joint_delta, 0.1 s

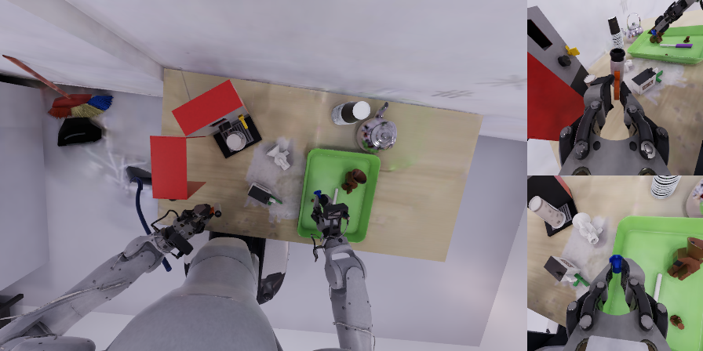R joints -142 -60 102 -123 -54 -7 14, 239 -284 137, 73 28 -63, 20 -96 -19, 14. L joints 121 -44 -53 -110 99 10 31, 171 73 198, 62 -77 -12, -77 -57 -29, 8. Camera 435 -65 912, -18 -3 -98, 11 -99 1

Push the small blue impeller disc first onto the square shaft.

R573465401517409500438486 L500500500500500500500492
